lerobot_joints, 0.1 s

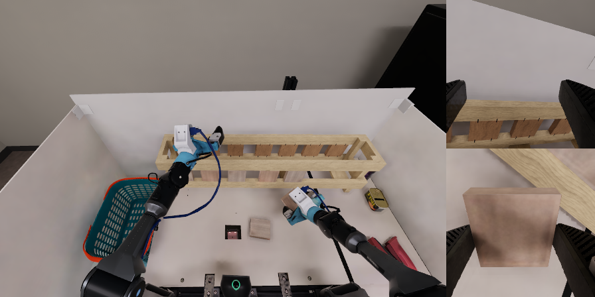R joints 9 73 -31 -15 10 -13, 328 -230 242, 66 10 -74, 50 -80 34, 77. L joints -18 82 -73 -44 1 28, 469 140 539, 95 -30 -10, -26 -93 27, 94. Camera -49 71 1009, 67 1 -74, -1 -100 -2
{"right_j1.pos": 9.4, "right_j2.pos": 73.4, "right_j3.pos": -30.8, "right_j4.pos": -14.6, "right_j5.pos": 9.8, "right_j6.pos": -13.4, "right_grip.pos": 81, "left_j1.pos": -17.9, "left_j2.pos": 82.0, "left_j3.pos": -72.9, "left_j4.pos": -44.1, "left_j5.pos": 1.4, "left_j6.pos": 28.1, "left_grip.pos": 99}

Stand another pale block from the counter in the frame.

{"right_j1.pos": 1.4, "right_j2.pos": 69.6, "right_j3.pos": -24.5, "right_j4.pos": -15.5, "right_j5.pos": -4.1, "right_j6.pos": -8.5, "right_grip.pos": 39, "left_j1.pos": -17.9, "left_j2.pos": 82.0, "left_j3.pos": -72.9, "left_j4.pos": -44.1, "left_j5.pos": 1.4, "left_j6.pos": 28.1, "left_grip.pos": 100}
